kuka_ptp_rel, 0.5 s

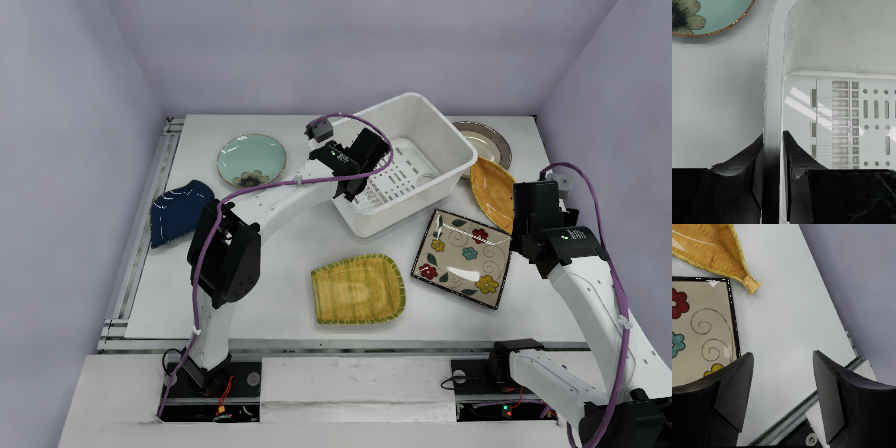R joints 4 57 51 -48 39 12, 233 -387 175, 50 -60 -62, -46 -80 39, 51. L joints -42 118 104 -47 -49 -62, 437 61 143, 73 35 -59, 49 -86 10, 10. Camera -115 46 863, 50 -1 -87, -1 -100 0

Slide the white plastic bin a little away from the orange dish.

R: GRIP(51.0)
L: PTP_REL {A1 0.58, A2 -2.05, A3 -2.82, A4 0.58, A5 -0.62, A6 0.26}
L: GRIP(3.1)
